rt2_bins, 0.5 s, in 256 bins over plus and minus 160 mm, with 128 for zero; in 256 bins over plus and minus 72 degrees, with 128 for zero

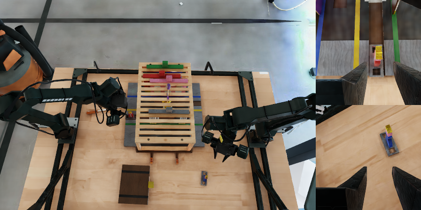R -118 -250 109, -64 15 -76, 43 88 -19, 30. L 98 178 95, 0 -55 -84, -100 -1 0, 29. Camera -297 12 1047, 41 1 -91, 2 -100 0

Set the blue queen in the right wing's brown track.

0 104 114 111 126 123 151 159 128 128 128 128 128 128 158
